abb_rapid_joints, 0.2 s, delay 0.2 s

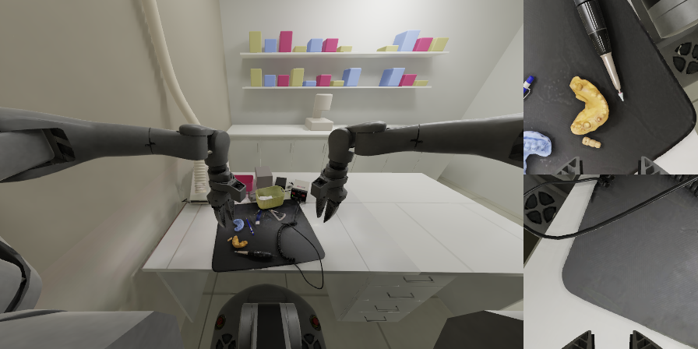R joints 34 -62 -112 -115 6 -20 78, 325 -228 179, 0 0 -100, 85 53 0, 23. L joints -29 56 106 -122 -7 37 -78, 305 170 179, 0 0 -100, -88 47 0, 36. Base. Camera -118 26 646, 86 0 -50, 0 -100 0
T_ROB_R: MoveAbsJ [34.2,-61.6,-112.2,-115.3,6.1,-19.9,77.8], vmax, fine, tool0;
T_ROB_R: g_MoveTo 23.1;
T_ROB_L: MoveAbsJ [-29.1,55.7,105.6,-122.1,-7.1,37.1,-78.3], vmax, fine, tool0;
T_ROB_L: g_MoveTo 36.5;
Set_base [0.0,0.0,0.0];

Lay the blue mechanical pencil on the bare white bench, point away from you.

T_ROB_R: g_MoveTo 22.7;
T_ROB_L: g_MoveTo 36.6;
Set_base [19.6,0.0,0.0];
